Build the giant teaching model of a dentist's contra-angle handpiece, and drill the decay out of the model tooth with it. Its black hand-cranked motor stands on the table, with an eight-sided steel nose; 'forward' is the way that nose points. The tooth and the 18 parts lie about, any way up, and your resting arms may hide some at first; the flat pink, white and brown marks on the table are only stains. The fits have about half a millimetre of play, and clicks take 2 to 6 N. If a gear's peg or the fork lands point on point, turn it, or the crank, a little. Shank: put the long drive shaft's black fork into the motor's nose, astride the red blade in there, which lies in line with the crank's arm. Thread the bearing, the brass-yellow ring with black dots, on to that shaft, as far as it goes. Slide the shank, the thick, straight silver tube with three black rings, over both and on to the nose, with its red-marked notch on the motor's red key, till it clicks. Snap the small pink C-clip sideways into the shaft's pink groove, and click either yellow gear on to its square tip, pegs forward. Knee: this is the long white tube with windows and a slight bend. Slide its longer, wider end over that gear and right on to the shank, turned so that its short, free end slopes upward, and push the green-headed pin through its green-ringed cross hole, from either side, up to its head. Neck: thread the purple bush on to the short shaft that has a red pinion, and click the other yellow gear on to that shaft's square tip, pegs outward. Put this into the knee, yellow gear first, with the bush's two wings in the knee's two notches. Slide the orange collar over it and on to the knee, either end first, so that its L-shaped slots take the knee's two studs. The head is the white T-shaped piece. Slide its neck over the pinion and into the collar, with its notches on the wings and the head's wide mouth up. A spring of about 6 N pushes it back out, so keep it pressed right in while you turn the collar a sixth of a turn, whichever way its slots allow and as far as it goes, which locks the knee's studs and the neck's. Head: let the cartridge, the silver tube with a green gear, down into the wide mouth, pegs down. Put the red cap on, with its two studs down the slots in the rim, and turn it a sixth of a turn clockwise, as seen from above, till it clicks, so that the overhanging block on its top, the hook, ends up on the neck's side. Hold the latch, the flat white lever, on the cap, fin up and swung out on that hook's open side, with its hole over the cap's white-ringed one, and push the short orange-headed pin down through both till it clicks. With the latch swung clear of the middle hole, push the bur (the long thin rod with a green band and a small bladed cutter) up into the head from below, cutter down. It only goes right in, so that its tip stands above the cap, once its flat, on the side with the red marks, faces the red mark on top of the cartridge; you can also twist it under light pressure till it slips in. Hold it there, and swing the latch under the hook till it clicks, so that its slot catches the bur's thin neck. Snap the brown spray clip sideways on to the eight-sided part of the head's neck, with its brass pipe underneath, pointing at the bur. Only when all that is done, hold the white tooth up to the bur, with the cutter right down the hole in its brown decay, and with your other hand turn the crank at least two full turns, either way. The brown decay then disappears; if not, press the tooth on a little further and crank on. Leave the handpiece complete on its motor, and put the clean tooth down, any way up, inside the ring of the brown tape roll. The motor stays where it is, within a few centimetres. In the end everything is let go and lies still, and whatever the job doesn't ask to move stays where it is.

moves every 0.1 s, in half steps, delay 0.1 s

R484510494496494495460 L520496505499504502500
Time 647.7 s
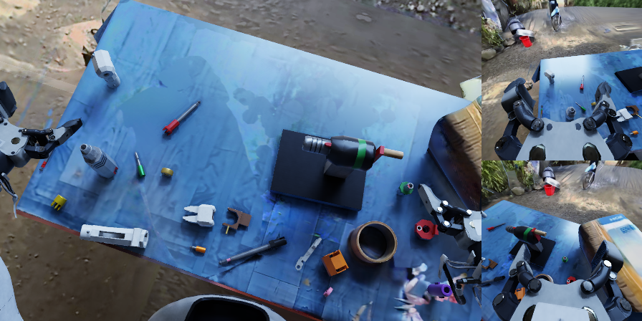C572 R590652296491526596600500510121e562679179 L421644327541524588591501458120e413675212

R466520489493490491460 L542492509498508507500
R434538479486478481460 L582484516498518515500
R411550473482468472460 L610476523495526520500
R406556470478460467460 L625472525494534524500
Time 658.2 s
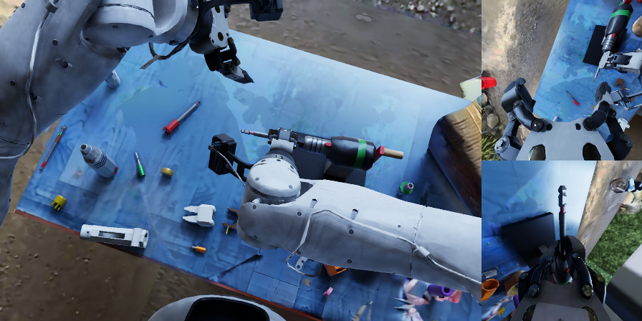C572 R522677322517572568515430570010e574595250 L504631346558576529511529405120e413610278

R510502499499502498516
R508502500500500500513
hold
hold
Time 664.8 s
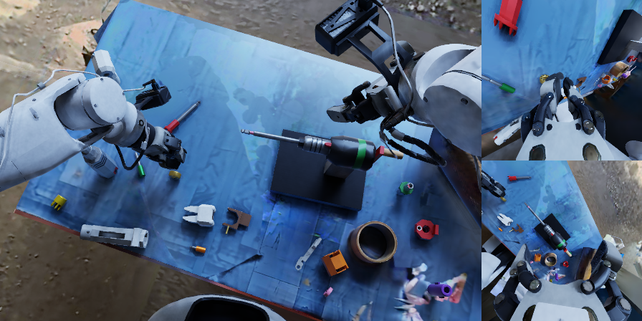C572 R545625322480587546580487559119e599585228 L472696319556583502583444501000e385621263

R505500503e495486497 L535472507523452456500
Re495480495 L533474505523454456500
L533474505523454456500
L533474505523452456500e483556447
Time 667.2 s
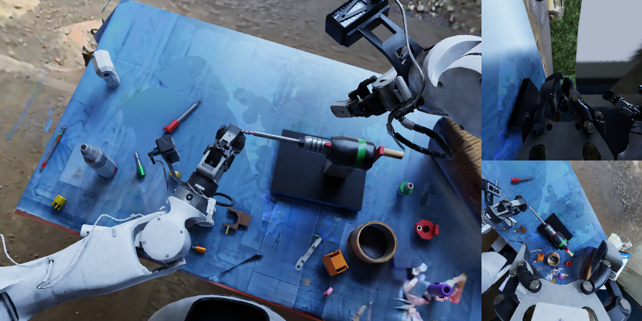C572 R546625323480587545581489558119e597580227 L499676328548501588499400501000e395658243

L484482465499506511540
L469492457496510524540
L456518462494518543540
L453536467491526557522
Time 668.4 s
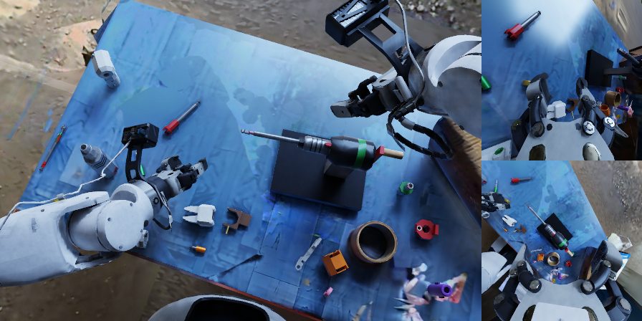C572 R546625323480587545581489558119e597580227 L474692312540571557590457491050e376630251

L455534481492526560500
L451538483492526560500
L460534484494520545500
L465522493499514534500e542412553
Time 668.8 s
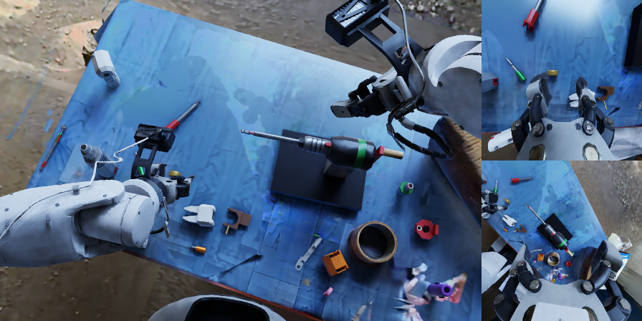C572 R546625323480587545581489558119e597580227 L466700308519586547597492476050e381619261

L479510498501506518500e527446528
L492500502502502506500
hold
L499502498
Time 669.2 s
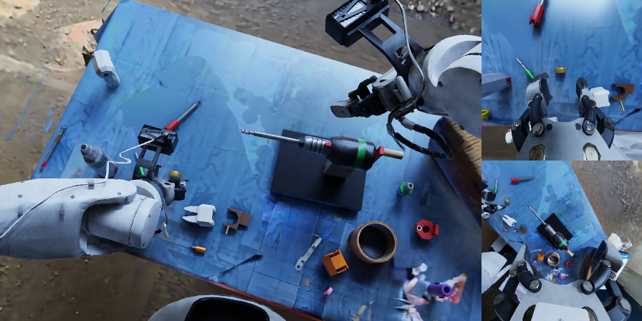C572 R546625323480587545581489558119e597580227 L463701308513587548596500473050e385610266

hold
L499502498
L499502496
L499502496
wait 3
L499510502
L500518506
L498532515502498501500
L501540518504496501500
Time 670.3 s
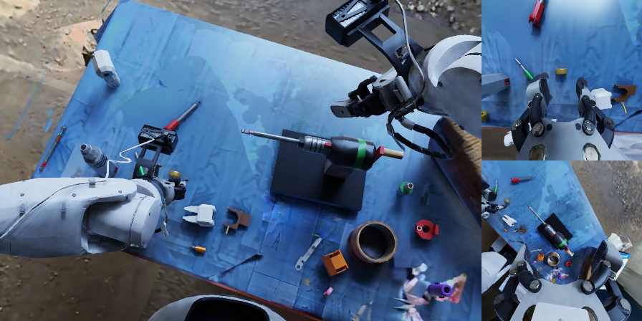C572 R546625323480587545581489558119e597580227 L463704309513587548597500474050e386612266

L500542516
L504536513e520506511
L503524512e518496512
L501514510
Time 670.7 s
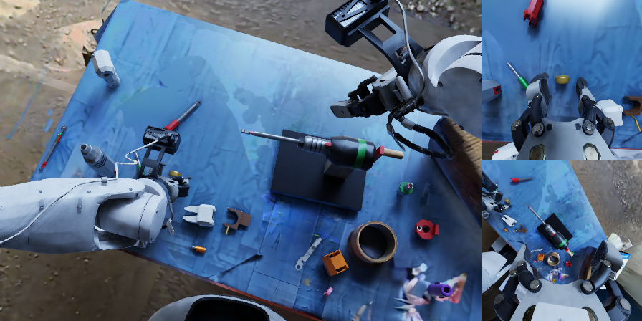C572 R546625323480587545581489558119e597580227 L463711312512586549597500475050e389615268

L500506506
hold
L502502499500500500460
L502500499500500500460
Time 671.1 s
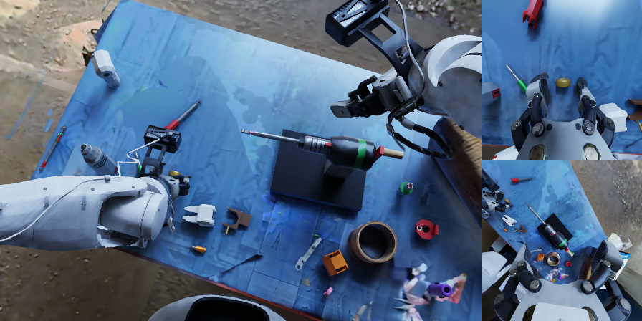C572 R546625323480587545581489558119e597580227 L463711313512586549597500475039e390614269

L502500499500500500462
L500500500500500500474
L500500500500500500474
L500500500500500500474
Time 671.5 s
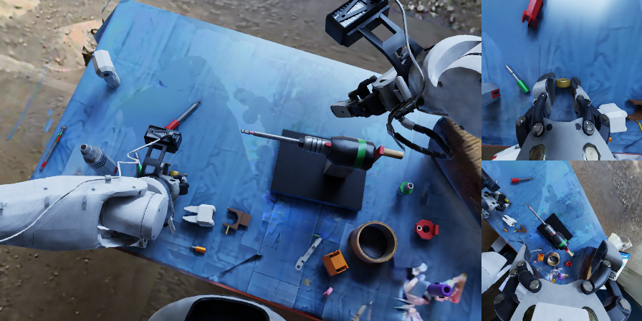C572 R546625323480587545581489558119e597580227 L463711313512586549597500475028e390614269

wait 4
L500490500
L502478499
L512458507505512503490
L525444514512522505490
L538440523522540511490
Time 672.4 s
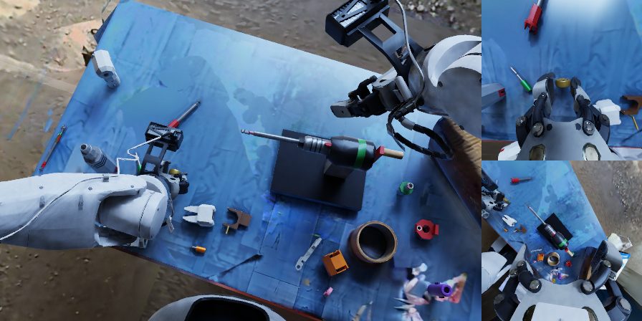C572 R546625323480587545581489558119e597580227 L465705314514585551595503469028e391609270

L548448524527554515490e537430521
L544454523530560519490
L539458522533560520490
L535464519531560520490
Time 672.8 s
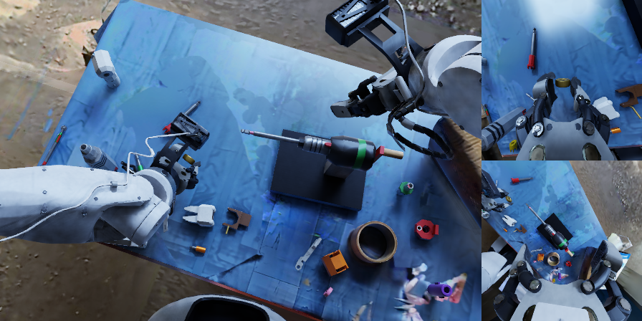C572 R546625323480587545581489558119e597580227 L475695319528575560573524436028e397597272

L536466517530560519490
L533464520530558519490e516460500
L533464522532558518490e516466498
L534464526532558518490
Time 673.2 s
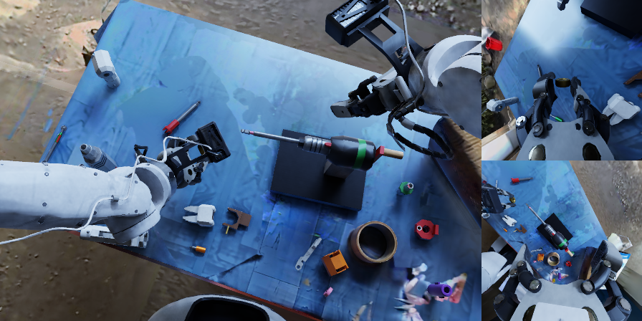C572 R546625323480587545581489558119e597580227 L483688322545567559536547419028e402588273

L536464525530558519490
L541458528530556519490
L544454529530554519490
L546460522524540512490e521484500
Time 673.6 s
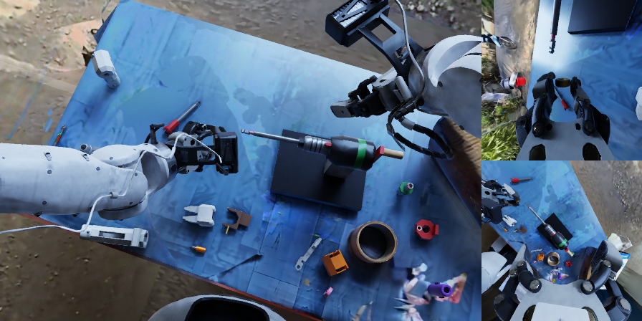C572 R546625323480587545581489558119e597580227 L492681326560562550495565425028e407581273

L544470517517526508490e518496503
L537486504507512502490
L525494499
L512498497
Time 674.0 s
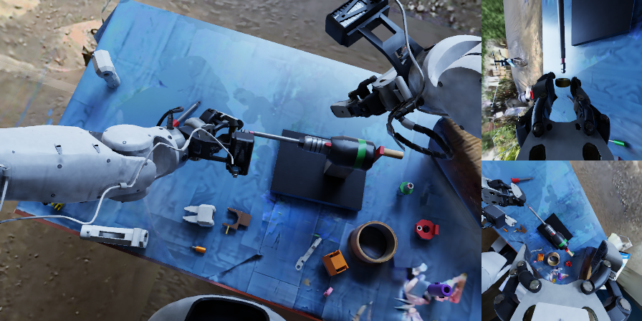C572 R546625323480587545581489558119e597580227 L499677327564561547484570431028e411579273

L506498500
hold
hold
hold
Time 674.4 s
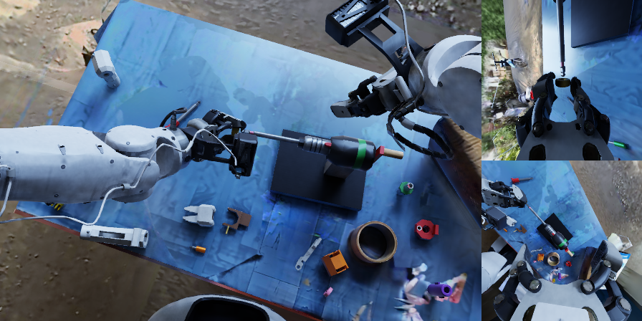C572 R546625323480587545581489558119e597580227 L499677327564561547484570431028e411580273

hold
L505502503497498497490
L507504504496498495490
L513504501
L513502496
L513500496
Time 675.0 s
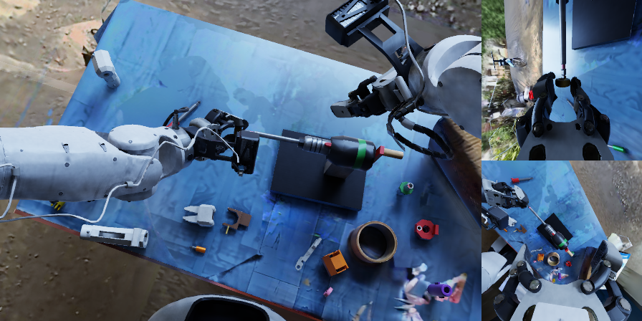C572 R546625323480587545581489558119e597580227 L501678328565560547486570429028e412581274

L513498496
L513498496
L513498496
L513500496
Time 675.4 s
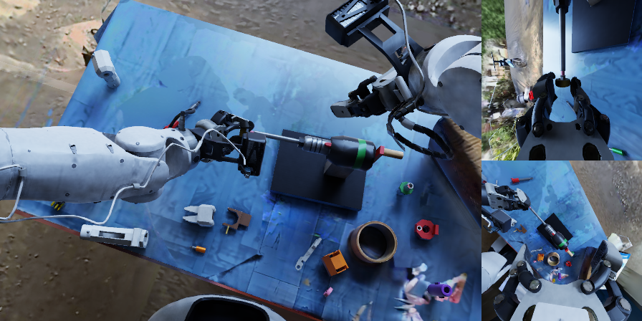C572 R546625323480587545581489558119e597580227 L504678327565560547486570429028e414581274

L516500498
L514500498
L513498496
L513498496
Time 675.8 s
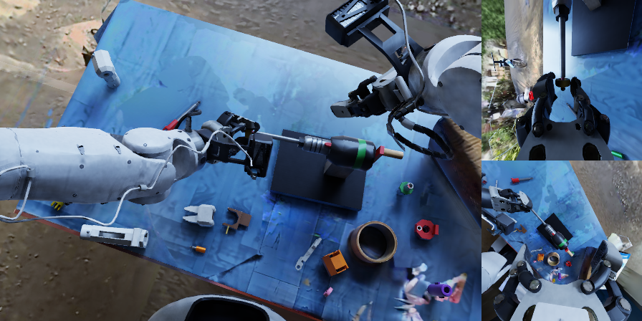C572 R546625323480587545581489558119e597580227 L506678326565560547486570429028e416582275

L513498496
L514500498
L514500498
L513498496
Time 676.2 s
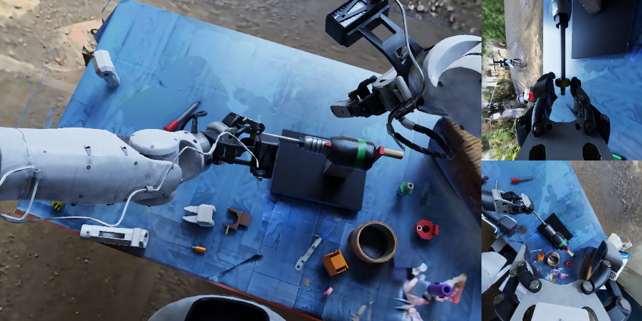C572 R546625323480587545581489558119e597580227 L509678326565560547486569429028e417582275

L513498496e501508502
L514498498e501510504
L513498496
L512498499
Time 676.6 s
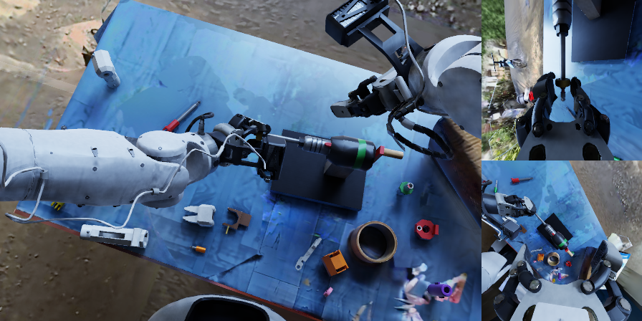C572 R546625323480587545581489558119e597580227 L511677325565560547487570429028e418583275

L515500496
L513500496
L513500496
L514498498
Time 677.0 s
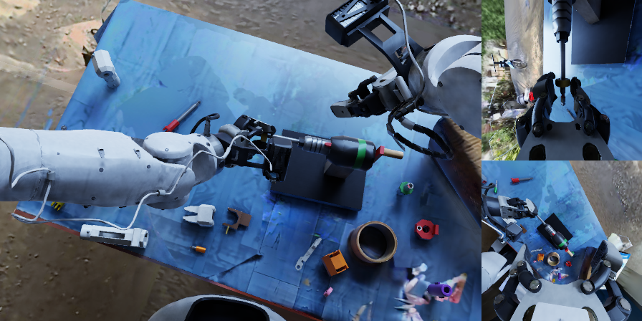C572 R546625323480587545581489558119e597580227 L514677324565560547486570429028e420583276

L514498498
L514498498
L513500496
L513498496
